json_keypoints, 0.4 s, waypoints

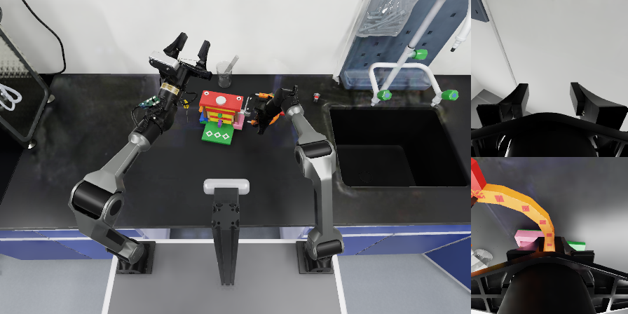R 506 -123 101, 24 35 -91, -95 27 -15, 13. L 450 81 522, 81 -41 42, 45 89 0, 57. Camera -199 -12 1038, 50 -2 -87, -1 -100 2
{"right": {"points": [476.7, -164.8, 210.0, 521.3, -127.8, 103.7, 490.3, -119.0, 98.8]}, "left": {"points": [352.8, 130.5, 471.9, 467.5, 115.7, 522.2, 432.5, 46.7, 522.3]}}

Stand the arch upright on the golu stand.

{"right": {"points": [439.5, -142.0, 260.1, 483.5, -125.4, 149.2, 464.6, -128.3, 143.1]}, "left": {"points": [352.9, 130.4, 471.8, 467.5, 115.8, 522.3, 432.4, 46.5, 522.3]}}
